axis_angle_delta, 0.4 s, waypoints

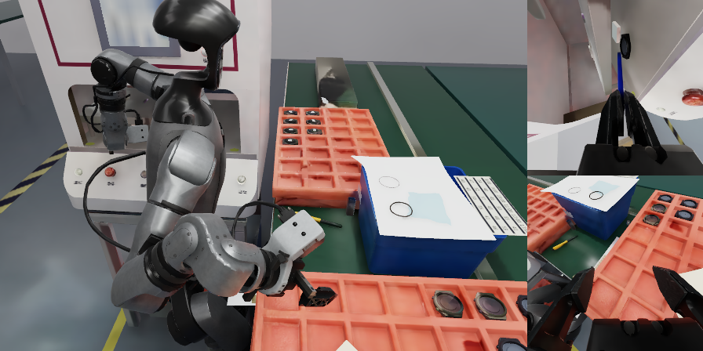R 168 -284 182, 76 31 -58, 34 -94 -5, 80. L -249 393 121, -24 92 -32, -4 -34 -94, 5. Camera 33 -637 606, 14 82 -55, 99 -16 0

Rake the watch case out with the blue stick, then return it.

right position: 0.0 0.0 0.0
left position: 1.1 3.9 -0.5; rotation: 0.86 -0.08 0.51 0.9; gripper: 0.0
